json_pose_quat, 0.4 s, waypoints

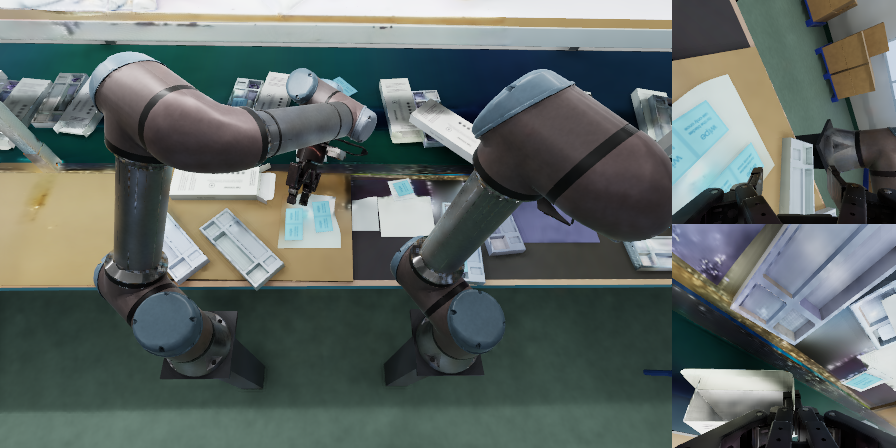R 485 -462 107, 50 50 -71, -71 71 0, 3. L 346 74 114, -78 29 -56, -44 39 81, 64. Camera -175 -5 930, 49 -3 -87, -1 -100 2
{"right": {"position": [0.485, -0.462, 0.107], "rotation": [0.352, -0.354, 0.854, 0.148], "gripper": 0.003}, "left": {"position": [0.346, 0.074, 0.114], "rotation": [0.308, 0.425, -0.774, -0.354], "gripper": 0.064}}

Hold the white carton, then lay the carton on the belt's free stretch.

{"right": {"position": [0.410, -0.405, 0.120], "rotation": [0.314, -0.531, 0.756, 0.220], "gripper": 0.000}, "left": {"position": [0.415, 0.015, 0.119], "rotation": [0.501, 0.525, -0.527, -0.442]}}
